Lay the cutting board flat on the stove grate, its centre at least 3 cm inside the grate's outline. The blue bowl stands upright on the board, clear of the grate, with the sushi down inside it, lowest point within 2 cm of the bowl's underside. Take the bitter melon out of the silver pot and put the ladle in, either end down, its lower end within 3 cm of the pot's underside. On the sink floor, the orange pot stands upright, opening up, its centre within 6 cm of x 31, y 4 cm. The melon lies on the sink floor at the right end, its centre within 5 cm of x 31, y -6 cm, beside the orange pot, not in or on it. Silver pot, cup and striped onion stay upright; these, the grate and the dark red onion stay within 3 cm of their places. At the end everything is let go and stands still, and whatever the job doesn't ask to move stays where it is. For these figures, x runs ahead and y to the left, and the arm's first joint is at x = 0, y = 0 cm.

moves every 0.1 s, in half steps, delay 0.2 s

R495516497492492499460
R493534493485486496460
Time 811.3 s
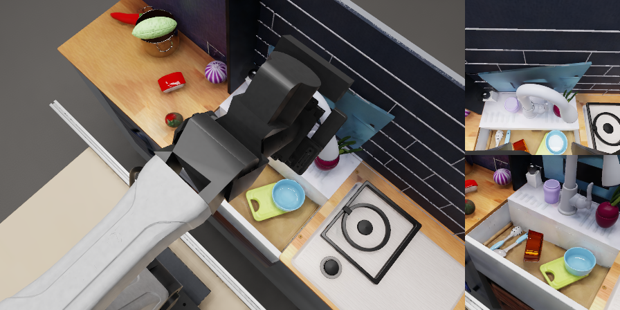C570 R516627311554565554572498431074

R485572484469470495460
R478608475454458494482
R466646467439438496500
R462664466432424495500
R464678466429414502500
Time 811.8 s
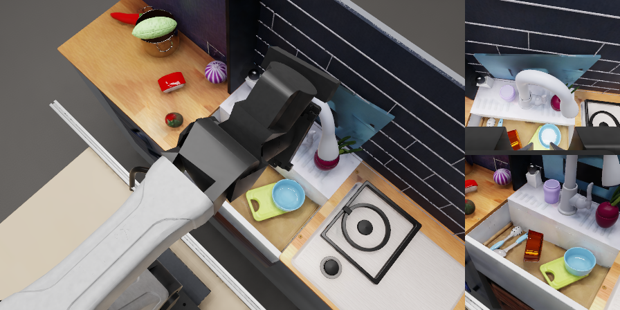C570 R514638307547572551582486444021

R463686464430408508500
R468684467438408517500
R473680470445410523500
R480658477458424529500
R485638482471438531500
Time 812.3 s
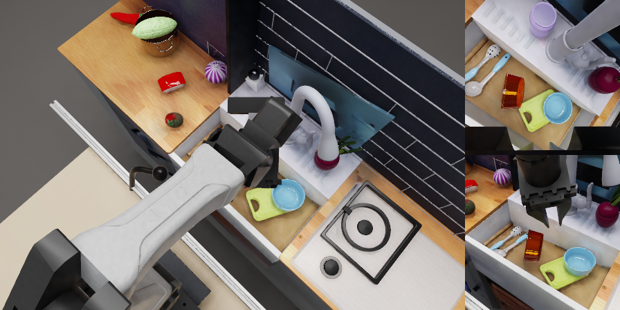C570 R507673299517594530598482499020

R490608488483458529500
R494590489490472524500
R495576493496484515500
R496570499503490508500
R496560501505494503500
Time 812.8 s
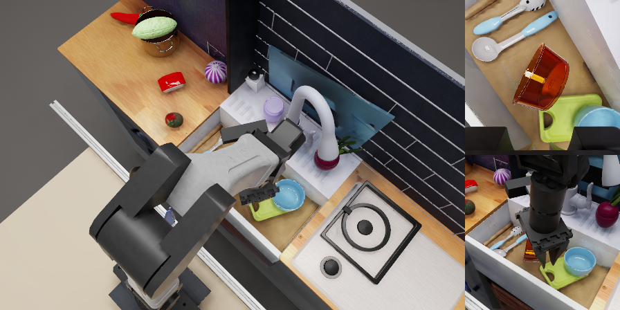C570 R505695296493599514597503526020

R491556493503496504500
R490538491
R490524491
R490516491
R488514490499498504500
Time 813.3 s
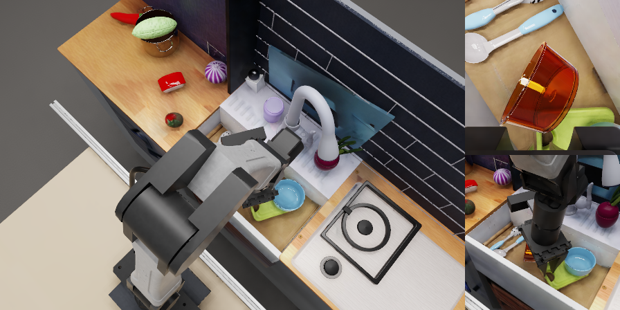C570 R506702297493598517596501528020

R485514486497498507500
R485514484495498507500
R485514484495498507500
R490510488497498505500
R492504491
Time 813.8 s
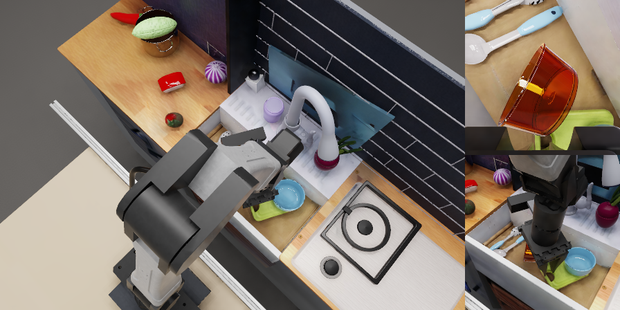C570 R505704296492598517596503529020

hold
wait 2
R499498504499504504500
R497496507499510506500
R499502506499510506500
R501508506499508504500
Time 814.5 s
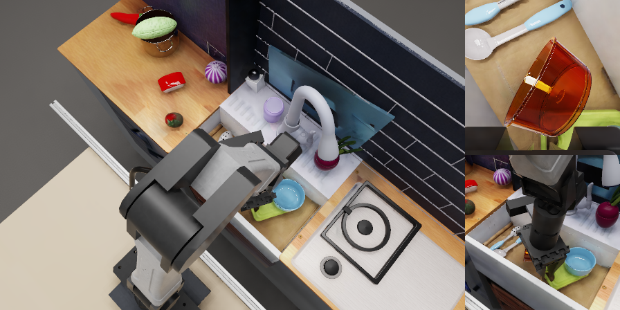C570 R504704295489598516596506529020

R503512504498506502500
R505514505
R508512509502506498500
R510510510504506497500
R510506510504506497481
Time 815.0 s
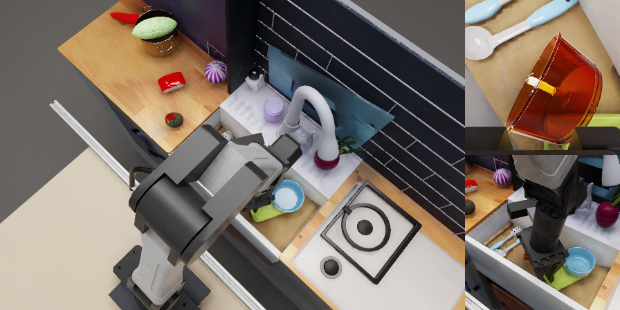C570 R503707295487598514596508528020

R510504509502504498481
R507500507502504498492
R507496507502504498495
R509486503504508497495
R508474499507512495495
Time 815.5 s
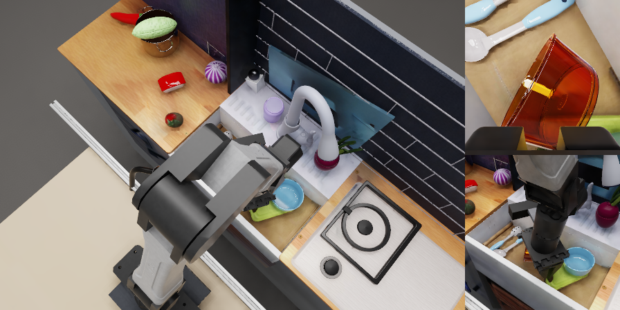C570 R504707295488598515596508527006

R509460494509516492495
R509448492513520492495
R510448496513518492495
R507452495513518494495
R499468496508512497495
R495482497504510499495
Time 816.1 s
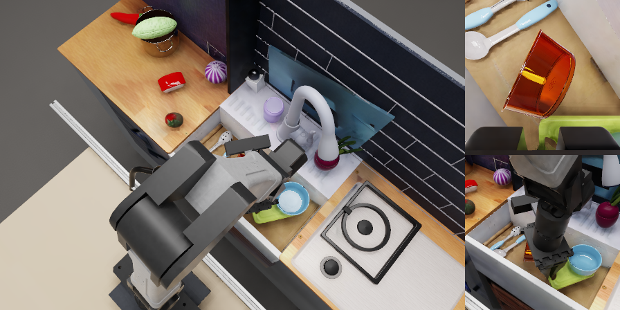C570 R505700294494597523598502519006

R496490499500506500495
R496492501
R498490500
R498490500
R500492502
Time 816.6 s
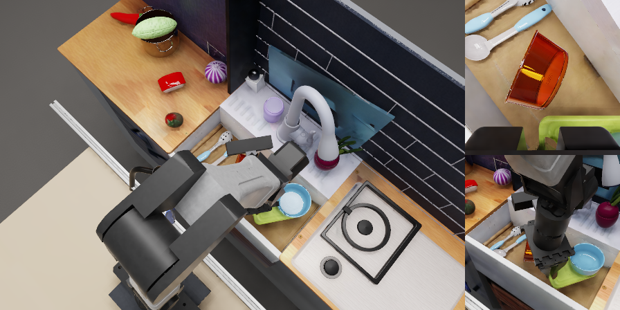C570 R505699293494597524599502517006

R500492502
R502496500
hold
hold
hold
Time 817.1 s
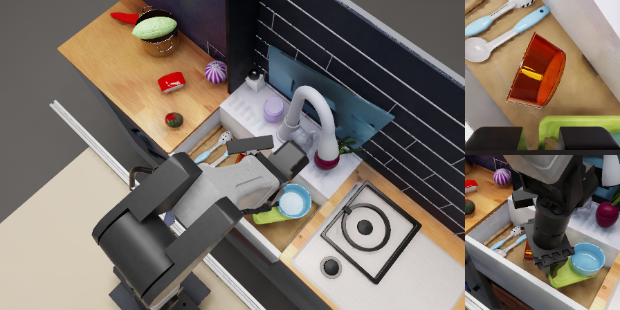C570 R505698293495597524599501515006

R502480500
R500462498
R499438496499500496495
R501426496
R509418482499494496495
R513418467498488498495
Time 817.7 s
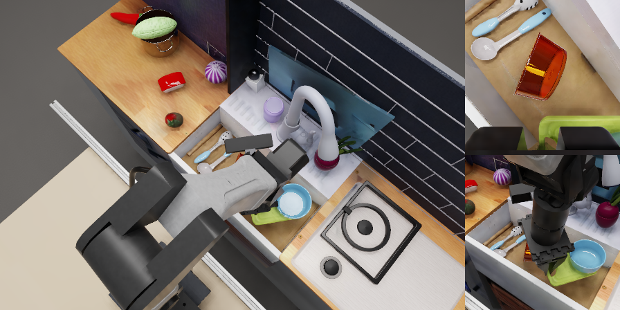C570 R504689292497597525599499515006

R539422445496474501495
R565424428494462503495
R594432423496450503495
R607440427497438505495
R611460435497434509495
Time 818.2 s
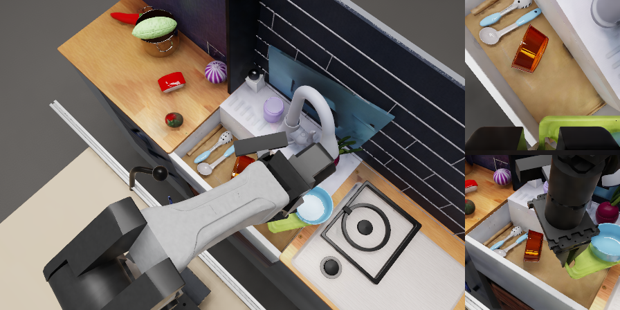C570 R519672281498597524597496525006

R608474441498432511495
R602494456500442510495
R598508467501450508495
R583534486501466508495
R571554498501480506495
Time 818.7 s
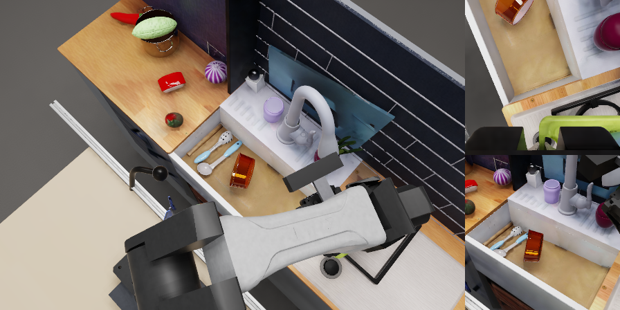C570 R541667271490597522587498549006

R544568507501488506495
R530570507500492502495
R521558505
R519550505
R513540504
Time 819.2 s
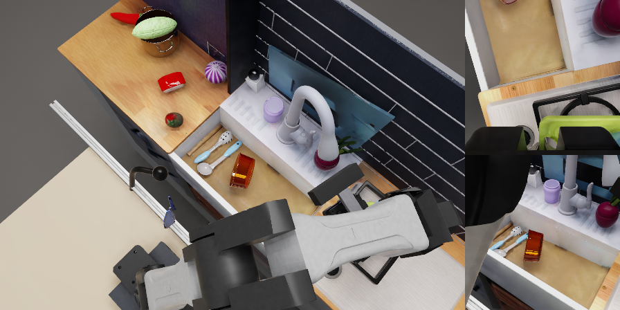C570 R549676270485597521584501555006

R513532504
R511526502
R508524501
R506524501500496502514
R506524501500496502510
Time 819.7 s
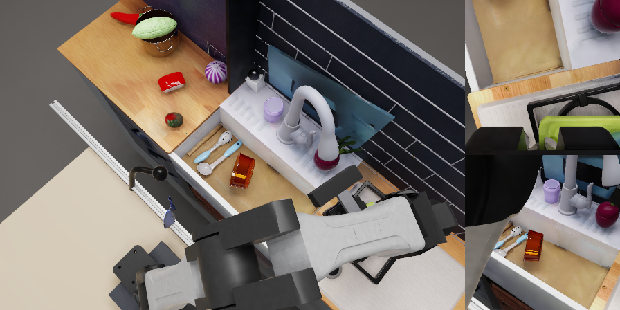C570 R550678271487597521584499555006

R504520501500496502509
R504512499500498500495
R502504500
hold
hold
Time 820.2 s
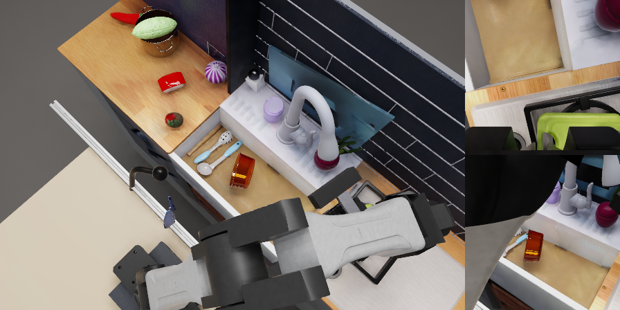C570 R551681271486597521583500556015

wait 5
R500480498
R498462498
R492444501504502497500
R490428502509502492500
R475424508515504483500
R462428515521506478500
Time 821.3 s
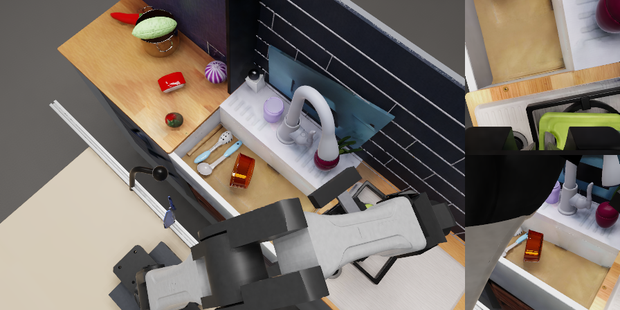C570 R550679271485597521583500556015

R444446526522510474500
R446464538523514468500
R449476547520520464500
R455480558520522462500
R457482570519530458500
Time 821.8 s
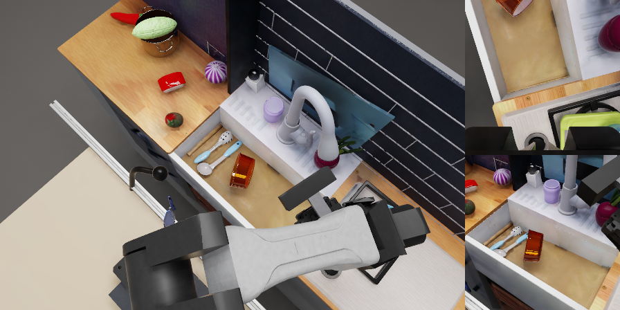C570 R534672272500596529585484550015

R454486573517540457500
R443492583517552455537
R438494588518562452537
R436496590522570450524
R438496588528578449500
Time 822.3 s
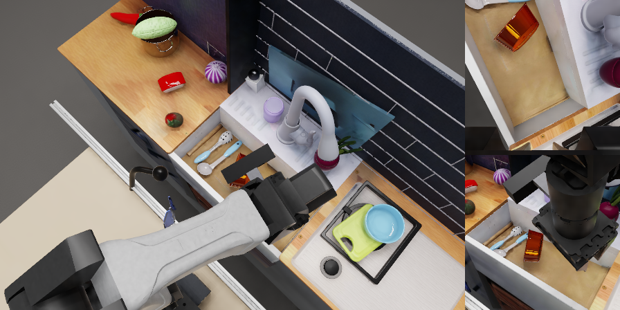C570 R517674285523592532585465539050

R435494584536582447500
R431496583541584444500
R431500574544576450500
R436502564545568454500
R458490554543554468500
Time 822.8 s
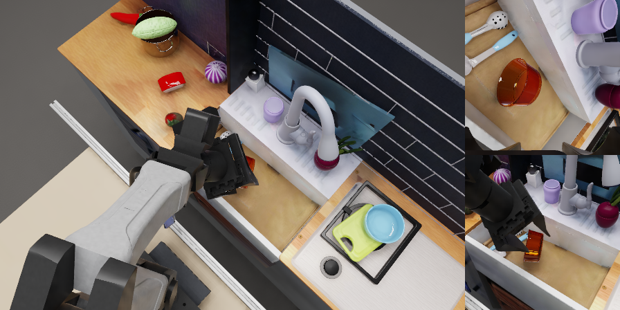C570 R495681303559577525577437510052

R474480551541540479500
R498486539533526488500
R517498526521516494500
R516502520514510498500
R509498519512506498500
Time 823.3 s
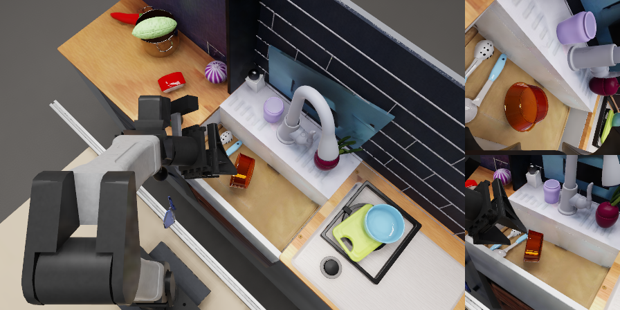C570 R491682309571566524570429488052

R503494516510504498500
R500492514510502498500
R500492512508502499500
R500492510508502499500
R500492510506502499500
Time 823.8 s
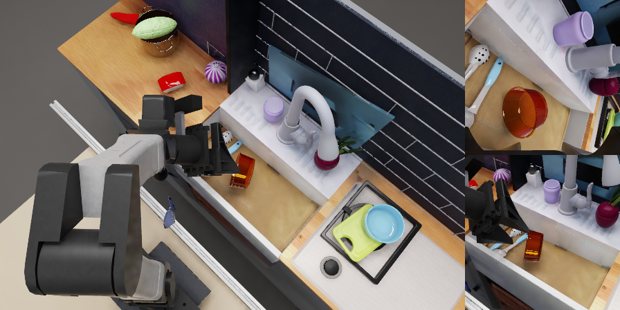C570 R492682310572565524569429485052

R499494508
R499494508
R499494508
R501494506
R501496506
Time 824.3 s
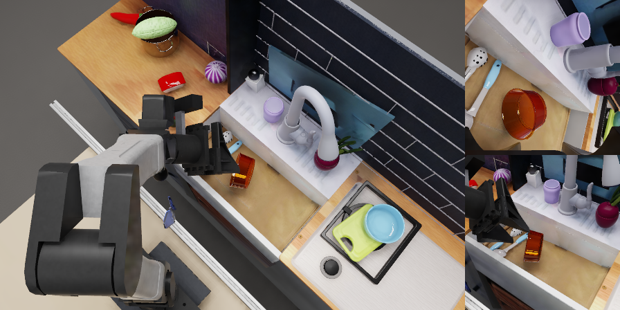C570 R492682310573564524569429483052

hold
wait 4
R507508503502498500500
R515516508504496499500
R526528510504494499500
R536544506502494500500
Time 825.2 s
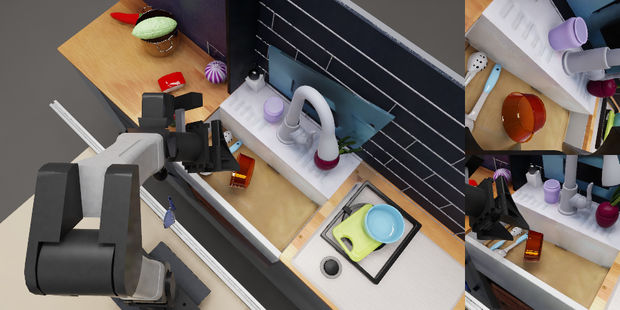C570 R493681313573563527568430480052

R537554502494496501500
R535554504490498504500
R528544507490500504500
R522532508493500505500
R510520512497498505460
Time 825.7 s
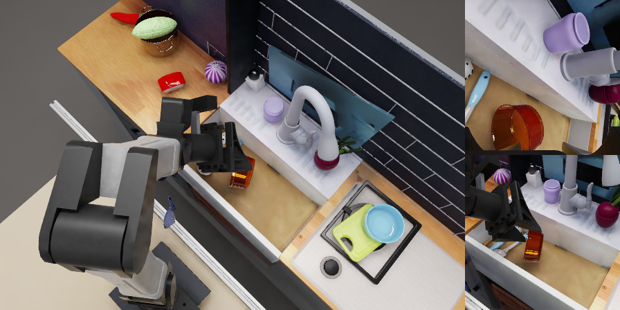C570 R501689313574563524567428479052

R503514508499496504460
R498514502497496505462
R497514496495496505484
R497514494493496505500
R497514494493496505500
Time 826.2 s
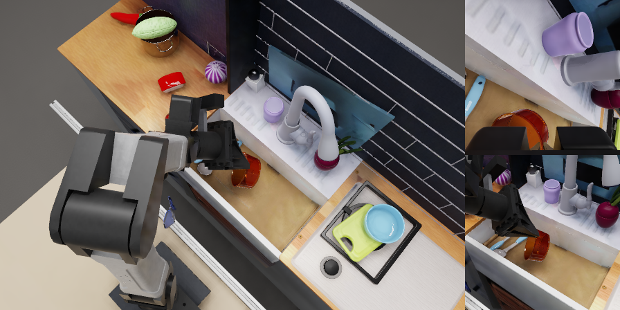C570 R502689315575562524567429478003

R495510495495496505500
R493508495495498505497
R492496491495498505497
R489484486497498505497
R489484486
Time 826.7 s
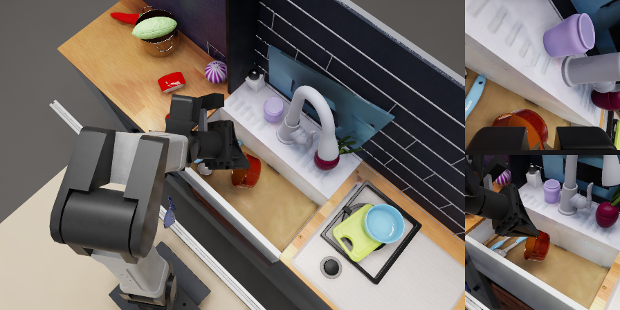C570 R502689315574562525567429479003

R492486487
R494492487
R496494489
R496494489
R496494490
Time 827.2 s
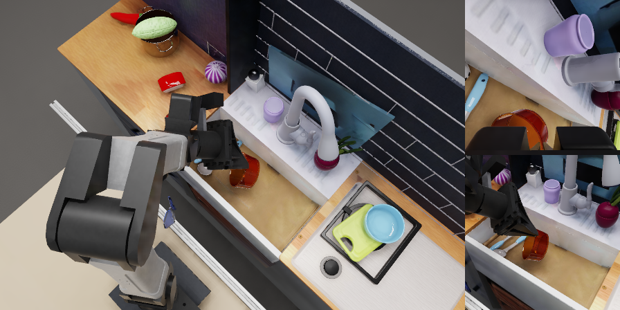C570 R501688315573564525569430481003

R496494490
R499496492
R499500492
R499502494
hold
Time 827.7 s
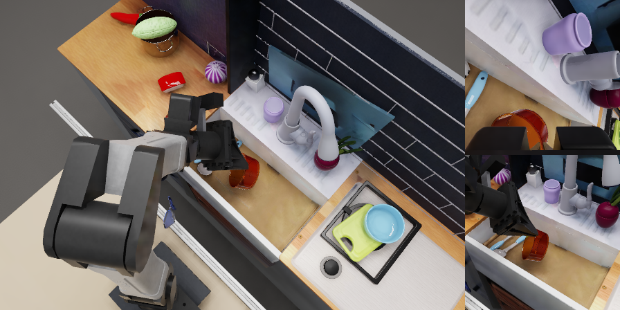C570 R501687314572564524569430481003

hold
hold
hold
R505498495510516509497
R510498490521532517497
R513498484536552530497
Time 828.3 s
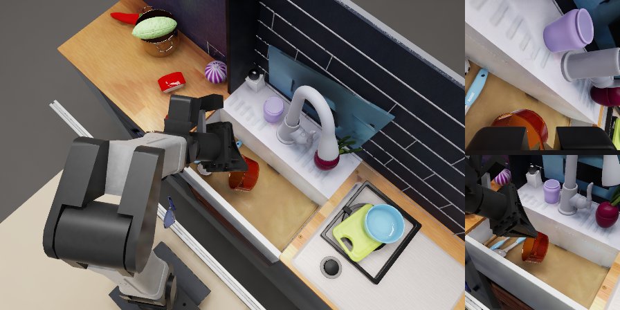C570 R501687313572565524569430480003

R516498485547566541497
R510504488557574547497
R502514489559576551497
R494524489560578553497
R490528490560578555497
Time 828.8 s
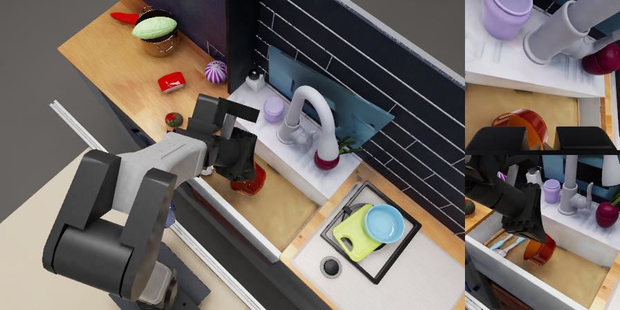C570 R505688306564576512561459432003

R485530494562578554497
R483534495562578554497
R477540496560574553497
R478540504561572550497
R485532517551554536497
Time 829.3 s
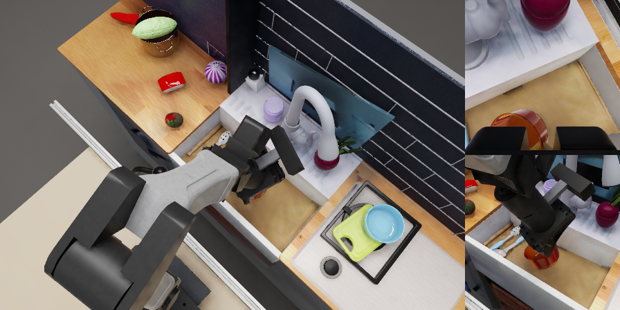C570 R505694301547588510526497403003

R493528528541536524497
R497516533526518512498
R501510528517508507498
R502504522512504502498
R503504516509502503498
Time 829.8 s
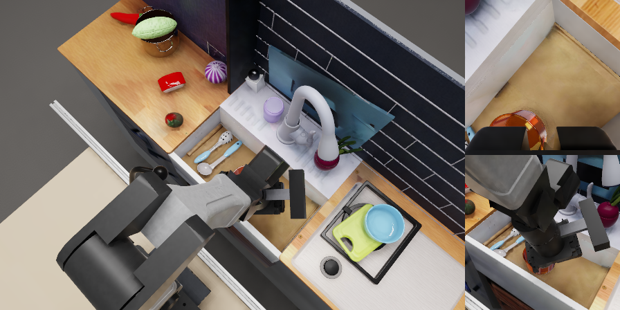C570 R503698301536592517499518402003

R502504512506500501519
R502504510504500501519
R503504508504500501518
R503504504
hold
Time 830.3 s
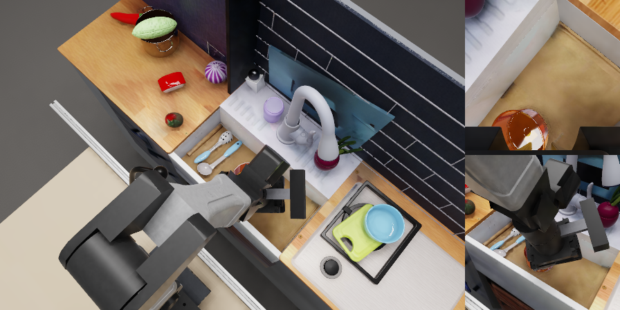C570 R503699303536591519498521402023

hold
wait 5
R499482494
R498466490
R492446491
R489434498502500498500
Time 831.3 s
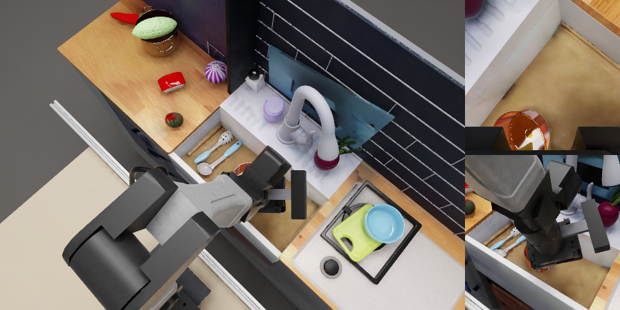C570 R503698302535591520497522402023

R473426519503498495500
R455426536505498493500
R429422569505496493500
R416418591505496493500
R411416608505496493500
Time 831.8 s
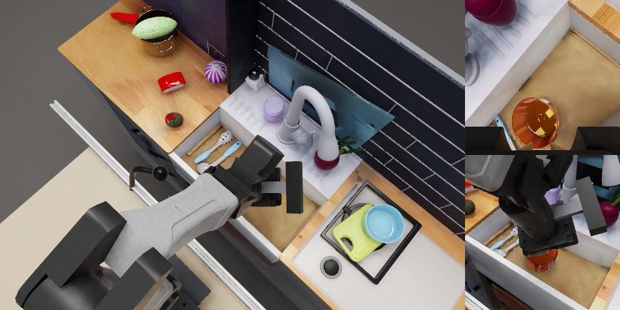C570 R495684310538589527504527404023

R414416614505498491500
R413424612505500491500
R413436610502500489500
R414442606502500489500
R416440605502500489500
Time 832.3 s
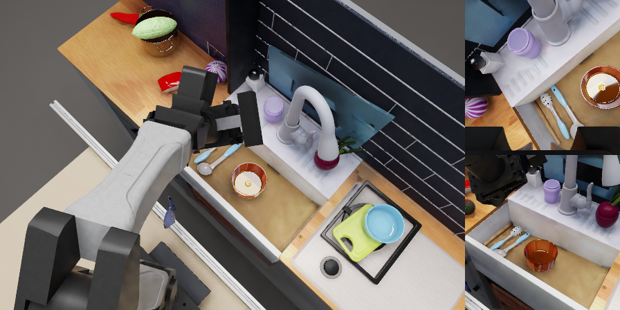C570 R475668338539584538517534407023

R422442604504500489535
R426444602506500487535
R431452593506500487522
R433456586504500487500
R440462579502500488500
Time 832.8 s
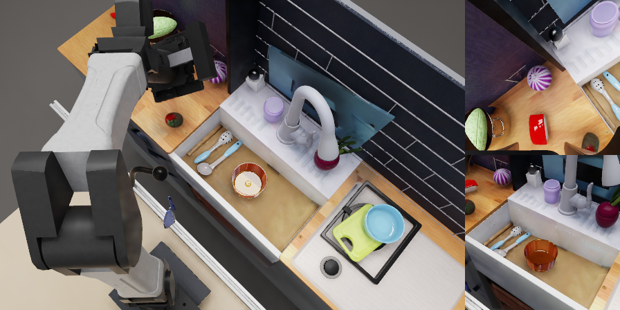C570 R457657363540579546524539411058

R446466576502500486500
R453474569500500486500
R456484564498502486500
R469498556494502487500
R478512548492504487500
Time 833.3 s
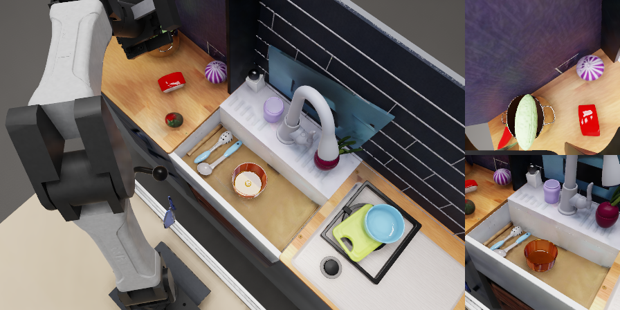C570 R446652381543575551528542414057

R495528531490504490500
R505540519488506490500
R511544506488506492500
R514538508491506493500
R511522502493504495500
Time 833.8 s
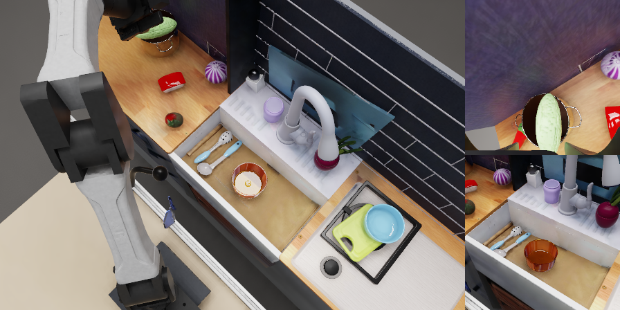C570 R443658390546575547529538412057

R507504503497504496500
R508494499
R508492499
R508494497
R508494497
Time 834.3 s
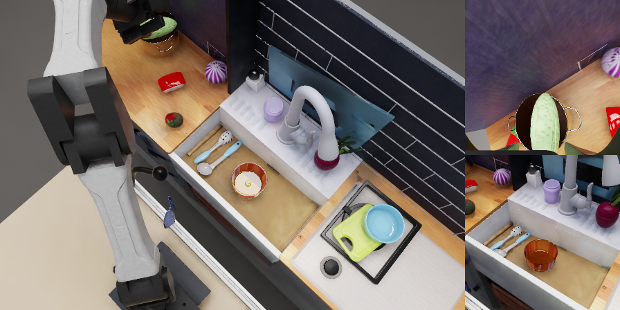C570 R443661391547576546528536411057

R506494499
R504494499
R502496500
hold
R500504498
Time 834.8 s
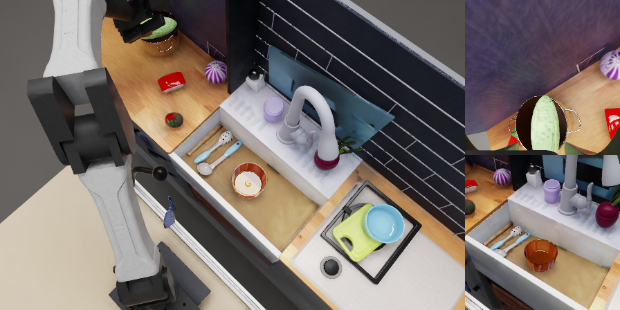C570 R444659391548575545528536411057

R500504498
R500504500
hold
hold
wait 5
R503508504496498499500
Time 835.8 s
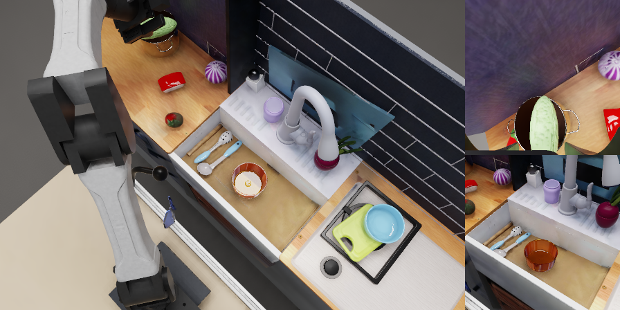C570 R445660391549575545527536411057

R505514507491498497500
R510524510489498496500
R514530508485496496500
R514534502487498496500
R515534504489498496500
R510528500491498497500
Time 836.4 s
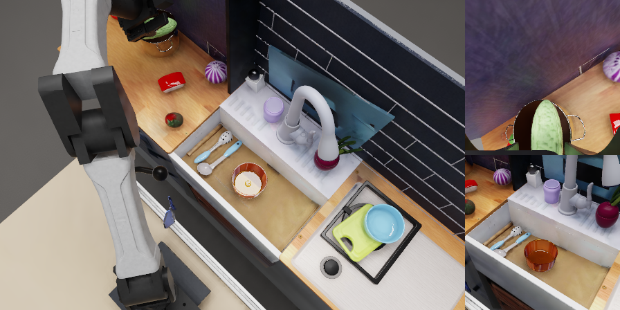C570 R446665394550576542527532409057

R507518503494498499500
R502506502
hold
hold
R497500496
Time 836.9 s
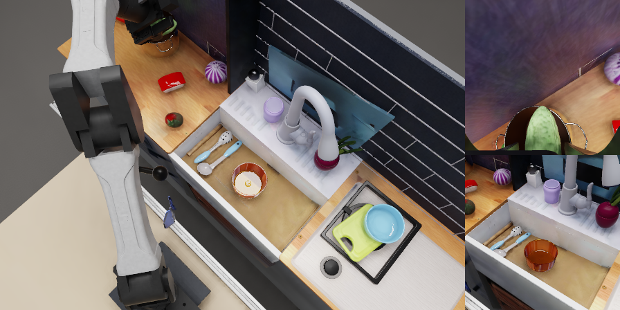C570 R448669395551577539526529408057

R498498498
hold
hold
hold
hold
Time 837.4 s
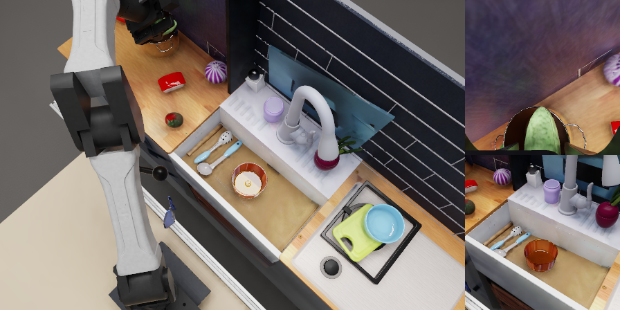C570 R448668395551577539527528408057

hold
R498500500500498500468
R498500500500500500468
R498500500500500500482
R500500498500500500487
